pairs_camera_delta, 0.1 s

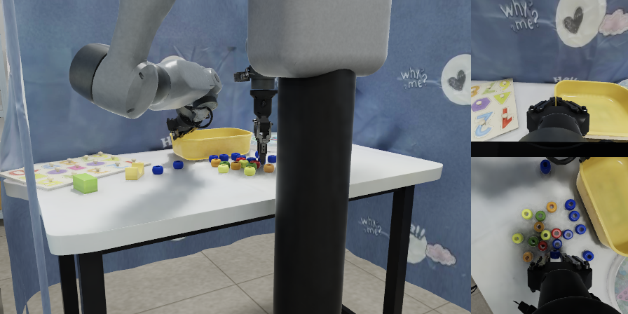R 73 7 1121, 0 98 21, -8 -21 97, 27. L -178 -54 1202, -36 36 86, 88 -19 44, 5. Camera 268, 0 -98 -22

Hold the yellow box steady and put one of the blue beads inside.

R: position x=-1 y=-12 z=-1 rotation rx=-0.1 ry=+0.0 rz=+0.4 grip=-19 | L: position x=-4 y=+1 z=+3 rotation rx=-0.2 ry=-0.1 rz=-0.2 grip=-5
